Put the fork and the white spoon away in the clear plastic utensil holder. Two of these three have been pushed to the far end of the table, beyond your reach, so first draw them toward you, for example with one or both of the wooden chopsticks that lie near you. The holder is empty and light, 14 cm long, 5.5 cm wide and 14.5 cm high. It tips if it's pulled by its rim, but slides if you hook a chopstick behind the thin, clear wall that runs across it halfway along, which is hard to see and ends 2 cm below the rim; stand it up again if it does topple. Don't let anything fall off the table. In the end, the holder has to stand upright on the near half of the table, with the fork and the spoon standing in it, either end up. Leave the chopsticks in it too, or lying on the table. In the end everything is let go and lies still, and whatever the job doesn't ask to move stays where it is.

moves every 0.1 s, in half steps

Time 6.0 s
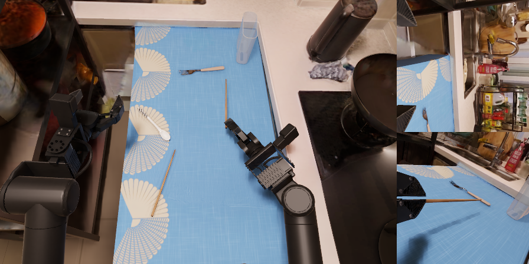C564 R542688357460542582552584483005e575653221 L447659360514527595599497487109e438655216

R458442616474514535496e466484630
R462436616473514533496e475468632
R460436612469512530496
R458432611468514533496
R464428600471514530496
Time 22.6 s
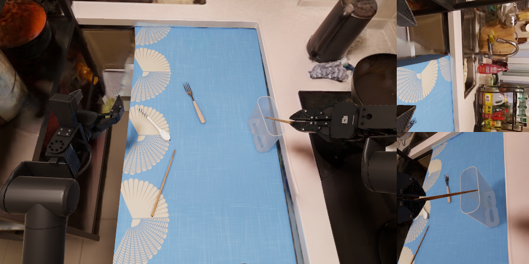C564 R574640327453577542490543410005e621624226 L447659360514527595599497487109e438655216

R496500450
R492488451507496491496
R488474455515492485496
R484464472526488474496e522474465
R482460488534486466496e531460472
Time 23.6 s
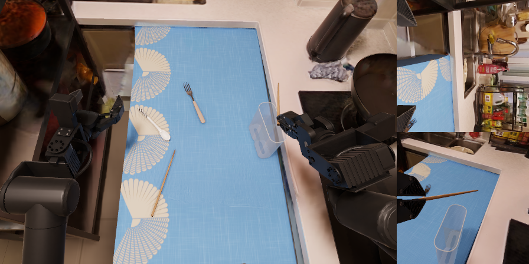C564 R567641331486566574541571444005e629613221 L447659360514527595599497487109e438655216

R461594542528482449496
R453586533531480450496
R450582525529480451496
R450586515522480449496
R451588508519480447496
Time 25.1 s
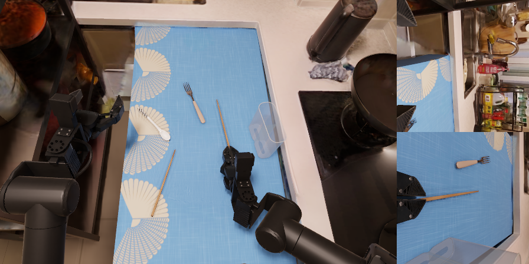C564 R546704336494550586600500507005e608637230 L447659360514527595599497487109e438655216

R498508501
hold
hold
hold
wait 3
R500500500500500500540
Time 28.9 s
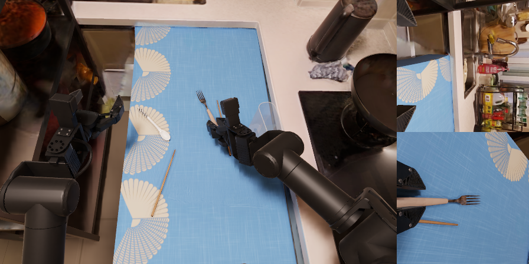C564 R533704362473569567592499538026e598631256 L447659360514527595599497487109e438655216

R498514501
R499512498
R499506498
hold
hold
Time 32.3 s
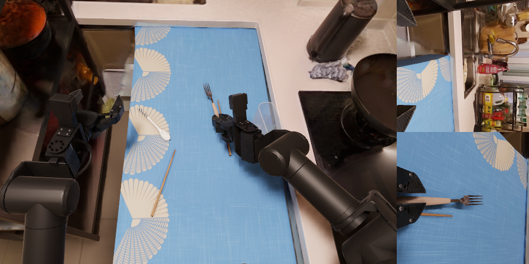C564 R537697366474566570596508527015e599631254 L447659360514527595599497487109e438655216

R525386565512542538490
R531386567512546543490
R530388566510546545490
R537398556507548547490e466528492
R541400552505548548490e459530496
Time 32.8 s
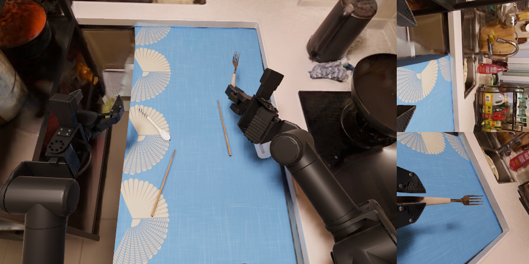C564 R547674379485555582590543488015e596635252 L447659360514527595599497487109e438655216

R546410542501548549490
R551414539499548548490
R550418531497546549490
R548418526495546550490
R546416517493544551490
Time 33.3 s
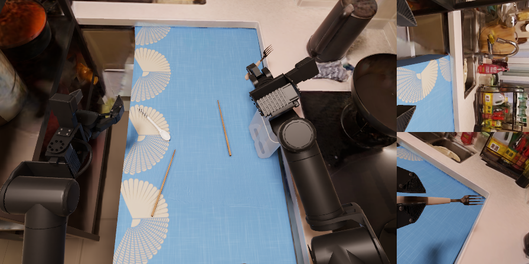C564 R559659385497558581552570452015e586639254 L447659360514527595599497487109e438655216

R542414513493542551490
R541416504489540552490
R535420496488538553490
R533422490485536552490
R526428485484534555490e492470538
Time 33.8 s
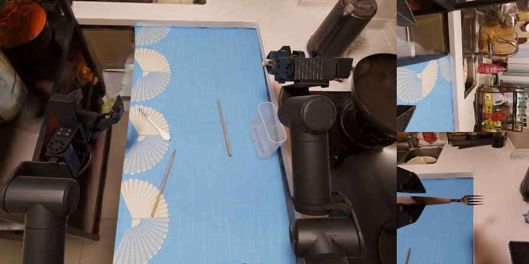C564 R568645382495570571497571429015e578636261 L447659360514527595599497487109e438655216

R519432479482532555490e505466537
R521438474481530552490
R513440469479528552490
R507444465478526555490
R518448451472526547490e628408511
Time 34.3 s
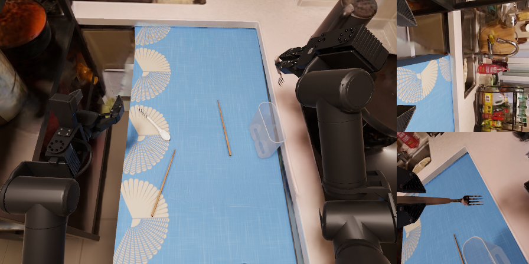C564 R570636371473579555449537422016e590625267 L447659360514527595599497487109e438655216

R512448445472522547490e598414506
R509450450476518541490
R506454456478516535490
R498464470485510526490
R502470484494508516490
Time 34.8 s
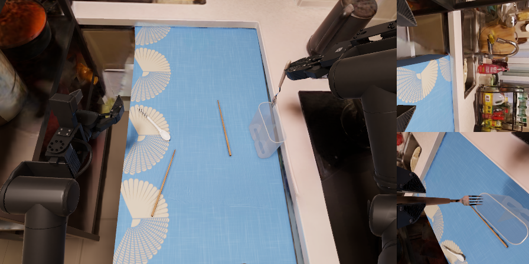C564 R571629359455579542433502426016e605612267 L447659360514527595599497487109e438655216

R499480492499504509490
R498484501
R499488503
R497488503
R497488503
R497488503
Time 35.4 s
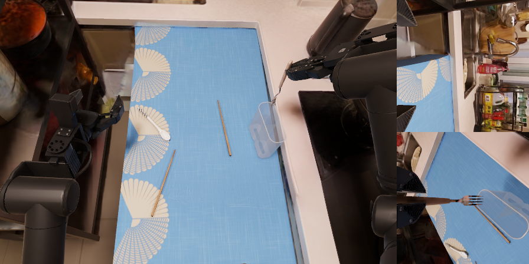C564 R571628358454578543432500426016e606611266 L447659360514527595599497487109e438655216

R497490503
R498492501
R498496501e506492500
hold
R504498500
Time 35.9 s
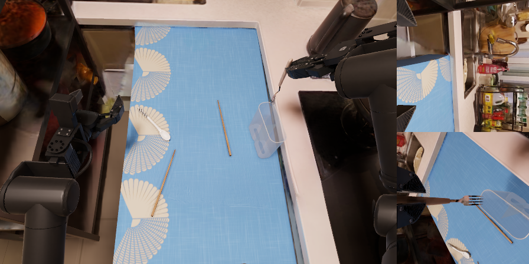C564 R571627359453577543432500427016e606610266 L447659360514527595599497487109e438655216

hold
hold
hold
hold
hold
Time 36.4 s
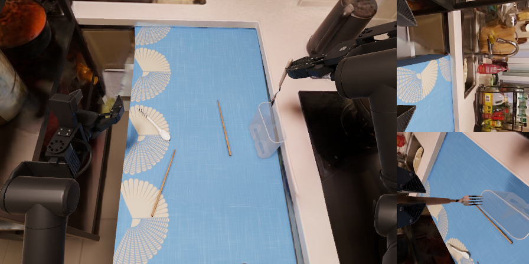C564 R571627359453577543432500427016e606611266 L447659360514527595599497487109e438655216

R501504497499502503490
R501508497500502504490
R501524497500504506490
R500538496500504506490
R500562494498502505490e498538475
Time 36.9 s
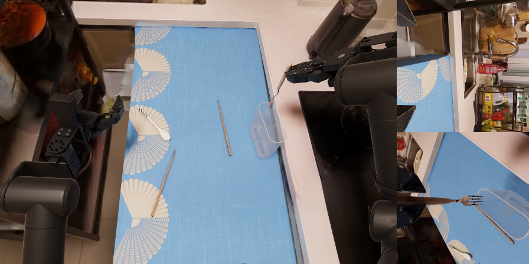C564 R572632358452575545430498429016e606615264 L447659360514527595599497487109e438655216

R500576494497502503490
R501586493
R497588493496502502490
R499590492494504500490
R499588492
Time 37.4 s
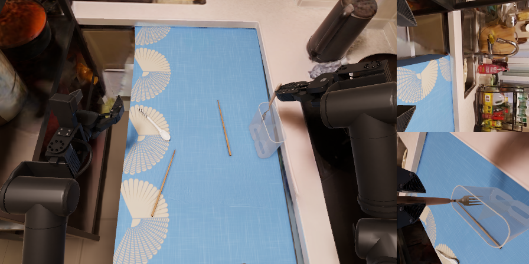C564 R572652358452576545428496430016e603625258 L447659360514527595599497487109e438655216

R499580492497504499490
R499572492e471542478
R497554493499504498490e473534483
R495544493
R498526496
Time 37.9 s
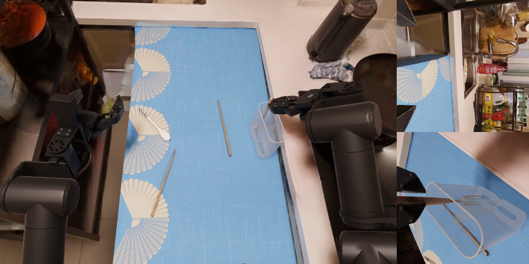C564 R572666356455577546426497433015e598633253 L447659360514527595599497487109e438655216

R501518497
R502508499
R499504498
hold
hold
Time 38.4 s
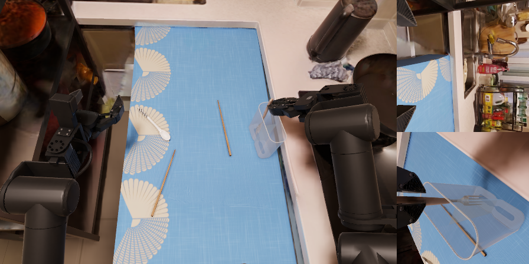C564 R572667356455577546426497433016e598633253 L447659360514527595599497487109e438655216

R500504500500502500533
R500504500500502500533
R499504498500500500528
R500504500500500500512
R503492497
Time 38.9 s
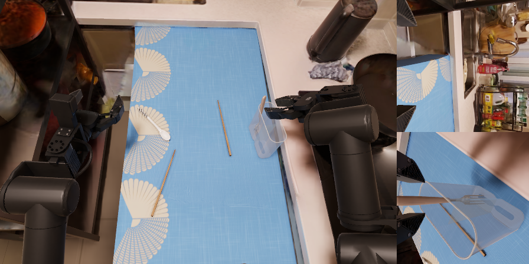C564 R571668356455577546426496433047e598633252 L447659360514527595599497487109e438655216

R507480495
R516460487
R521446483
R517436489507498495500
R508434494510494492500
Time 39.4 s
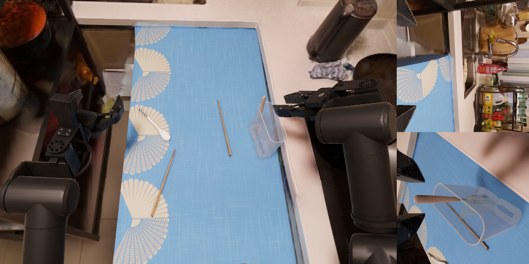C564 R574656352456577546427499432048e602631252 L447659360514527595599497487109e438655216

R482448510516486482500
R461462525523480473500
R436486533529472466500
R428502541535468459500
R422524537532468456500
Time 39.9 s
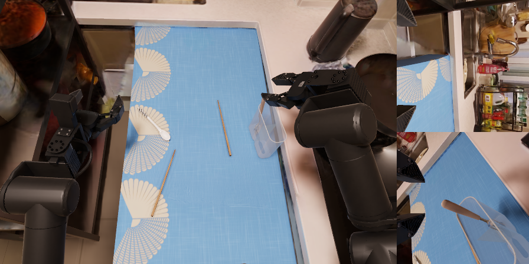C564 R563651361467575558448536423048e602630253 L447659360514527595599497487109e438655216

R423536533532470456500
R426540529532468456500
R427546522529468455500
R433550517528470453500
R433546515529468455500
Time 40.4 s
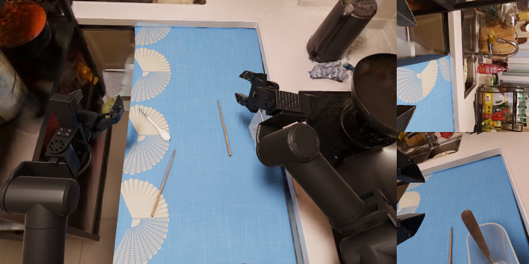C564 R545660369479566572491572431048e599632254 L447659360514527595599497487109e438655216

R434544508529466455500
R438544502529468455500
R439544495527466456500
R438544491525464457500
R443540487525462457500
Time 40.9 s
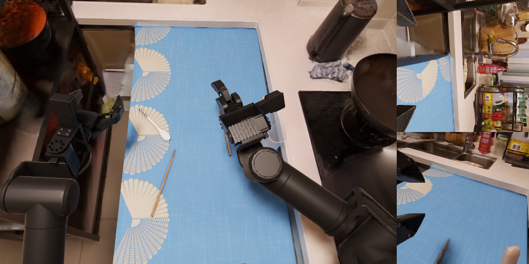C564 R529669369479553582541581458048e598632255 L447659360514527595599497487109e438655216

R443540483523460458500
R446540479523460458500
R445538478523460458500e498500501
R445540473522458458500e499498503
R444540471519458462500
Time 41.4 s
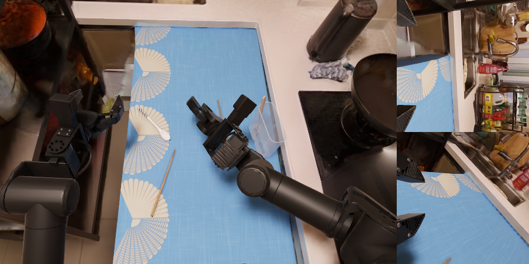C564 R514678363466545583578563498048e598631256 L447659360514527595599497487109e438655216

R447540472518456460500
R447536472518454460500
R448536470518454460500
R448534470518456460500
R446536469516456461500
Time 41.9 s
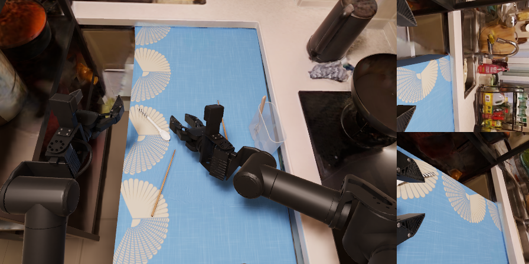C564 R500688355450548572587529541048e597626262 L447659360514527595599497487109e438655216

R440534467516454461500e479488526
R449530472513460464500e478490525
R456524473510466472500
R469514483507476480500
R481510491505486487500
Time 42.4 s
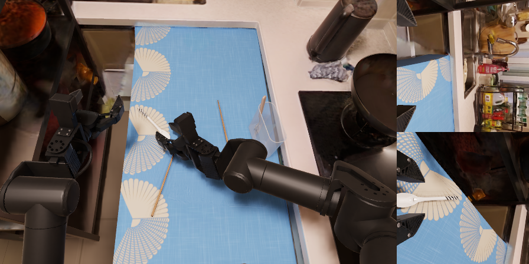C564 R489695348443555561574502567048e592624267 L447659360514527595599497487109e438655216

R490504498504492494500
R497504497
hold
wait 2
R501506502
R501512502
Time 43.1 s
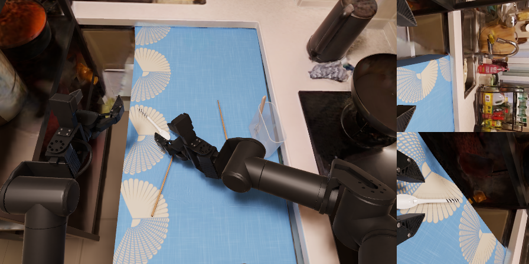C564 R489696348443556560573500569048e591624268 L447659360514527595599497487109e438655216

R502522504
R501532502
R503538501
R502540499
R502532499
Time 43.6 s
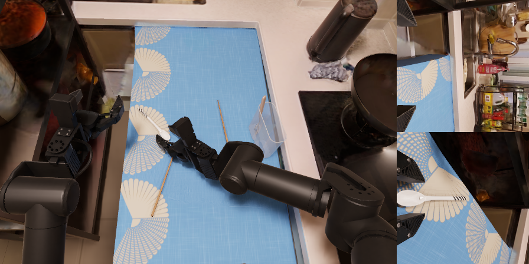C564 R489703349443556560573500569048e588626267 L447659360514527595599497487109e438655216

R501524497
R499514498
R498512496
R497506497
R499504498
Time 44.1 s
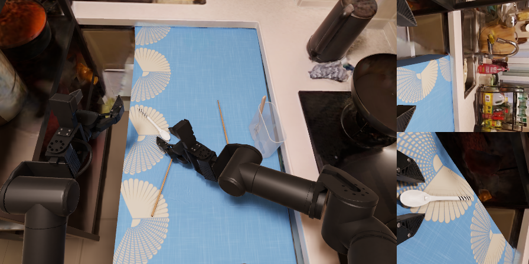C564 R489706349443556560573500569048e587628267 L447659360514527595599497487109e438655216

hold
hold
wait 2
R499504498500500500460
R499506498500500500460
R499504498500500500462
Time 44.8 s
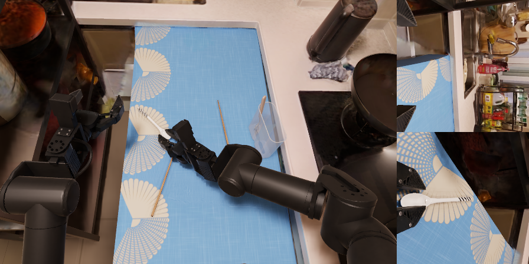C564 R489706349443555561573500569025e586628266 L447659360514527595599497487109e438655216

R502504499499500498476
R502504499499500498476
R502504499499500498476
R502504499
R502504499
R502504499
R502504499
R504504498
R504504498
R501504497
R501504497
R504504498
R506492498
R506482498502498499490
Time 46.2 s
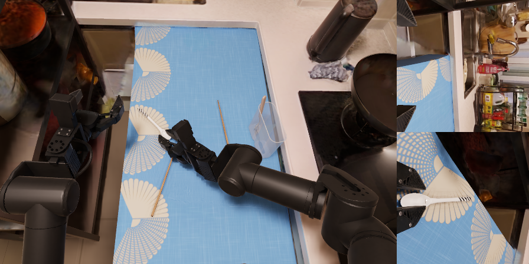C564 R489706348443556560572499569025e588626267 L447659360514527595599497487109e438655216

R519460503507486497490
R527440508514478496490
R553424517522468491490
R561420511527456487490
R577416513530452483490
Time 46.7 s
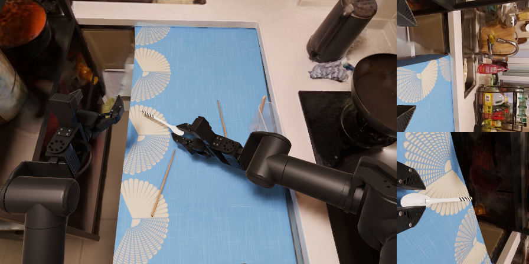C564 R501694348433555549548482586025e601615267 L447659360514527595599497487109e438655216

R582416509528450479490
R586414503529452475490
R587408500528454473490e562438472
R585408495525458468490e558438467
R585404495526462465490
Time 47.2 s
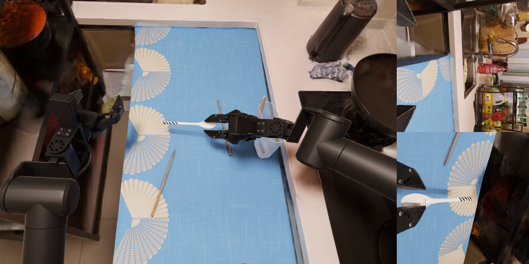C564 R525677345433567532500457590025e617599261 L447659360514527595599497487109e438655216

R581402492527462461490
R580406488528466458490
R575406488526468454490
R574410486525470451490
R571410488525474451490
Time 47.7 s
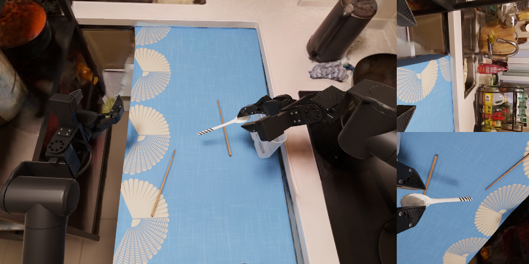C564 R548658340458586530454451574025e626584252 L447659360514527595599497487109e438655216

R570416486524478449490
R568418486523480447490
R565418485523482447490
R565418484524486444490
R566420481524488444490
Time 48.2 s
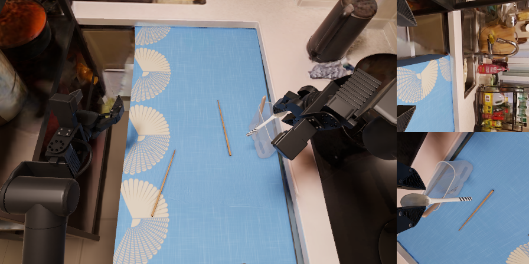C564 R569640336500590544424472558025e630578245 L447659360514527595599497487109e438655216

R554428484521490452490e507498482
R546438485517492458490e507502486
R528460488512494471490
R516474491507496482490
R507484495504496490490
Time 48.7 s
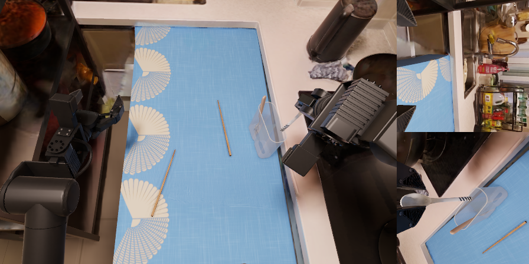C564 R579630333523582553416489554025e632578242 L447659360514527595599497487109e438655216

R500488500
R498492501
R496492502
R496492502
R496492502
R498494501
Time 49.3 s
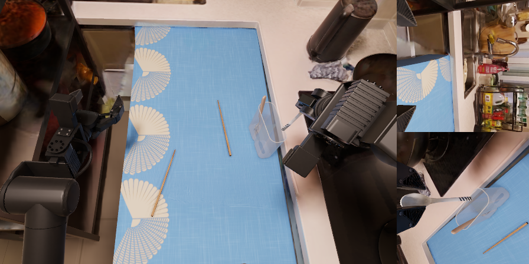C564 R579629333523581554416490552025e632577242 L447659360514527595599497487109e438655216

hold
hold
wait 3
R499500503497502503490
R499500507495504504490
R497512514493506505490
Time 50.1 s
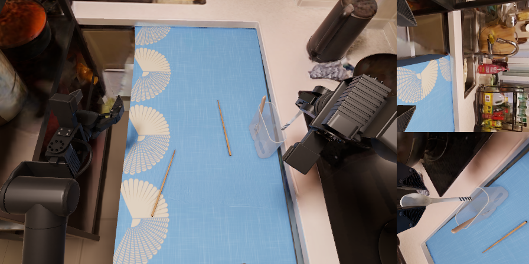C564 R579629334523582552416489554025e631577243 L447659360514527595599497487109e438655216

R496526517493508505490
R499552518491508504490
R498572516489506505490
R499586513491506504490
R500590511494506500490
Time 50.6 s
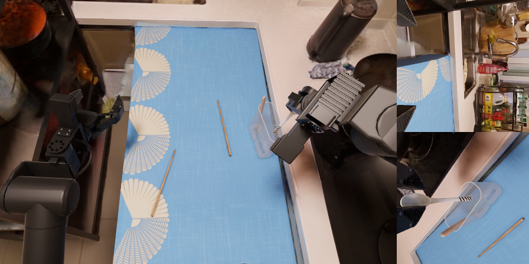C564 R578643339523586546420489559025e628580249 L447659360514527595599497487109e438655216

R500594506494504500490
R500594504494502500490
R503586503494502500490
R501578502
R501560502497504499490
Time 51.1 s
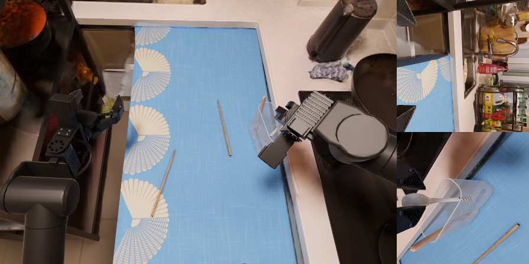C564 R578662341523587543421491561025e626585253 L447659360514527595599497487109e438655216

R501548497
R499532498e496520502
R502522499e497516499
R499512498
R499506498
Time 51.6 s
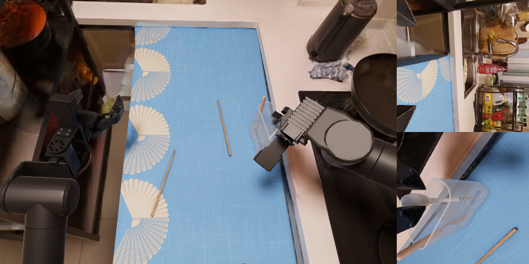C564 R578668341524587542422492562025e625588255 L447659360514527595599497487109e438655216

hold
hold
R500504500499500503520
R500504500499500503520
R502504499500502500518
R502504499500500500507
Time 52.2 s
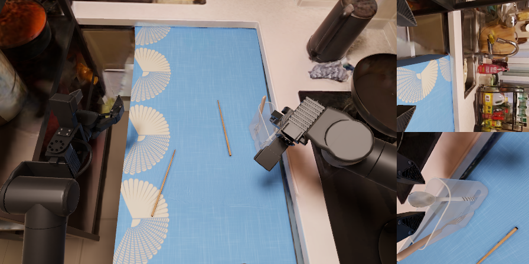C564 R579668341523588542422491562043e625588254 L447659360514527595599497487109e438655216

R496492495
R497480493
R492456490
R489438485
R485416480
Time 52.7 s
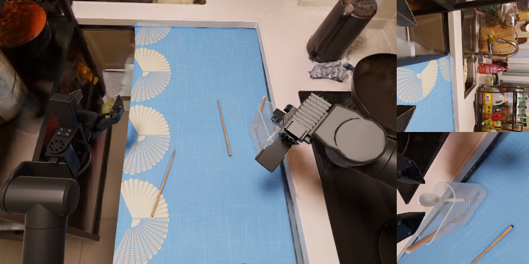C564 R577659337524588541422492562044e626586253 L447659360514527595599497487109e438655216

R483404475
R480406478
R481416480
R487438486
R492456492504500500500
